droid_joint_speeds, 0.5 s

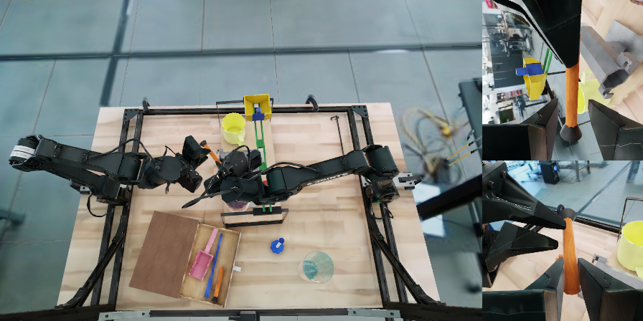R joints 11 117 99 -25 50 45, 37 77 243, 68 61 -42, 60 -78 -17, 12. L joints -9 67 47 -15 -40 67, 65 123 245, 56 -71 -42, -25 34 -91, 28. Camera -304 5 1036, 40 1 -92, -1 -100 -2

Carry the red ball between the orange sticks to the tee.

[0.00, 0.00, 0.00, 0.00, 0.00, 0.00, 1.00, -0.14, -0.11, 0.05, -0.24, -0.12, -0.12, 0.66]
